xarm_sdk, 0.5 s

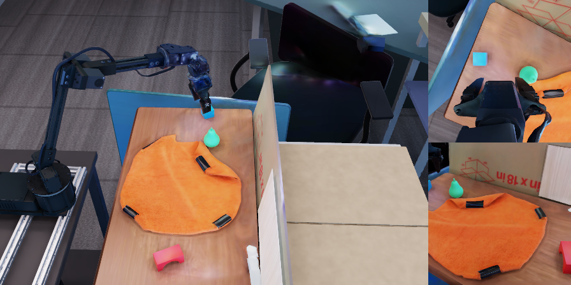R 338 251 94, 16 10 -98, 46 -89 -1, 51. Camera 415 -656 838, -3 71 -70, 100 5 0
arm.set_servo_cartesian([337.7, 251.4, 93.7, -179.4, -11.0, 27.0])
arm.set_gripper_position(839)

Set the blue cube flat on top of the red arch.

arm.set_servo_cartesian([339.3, 292.1, 85.3, -179.7, -10.5, 27.4])
arm.set_gripper_position(850)
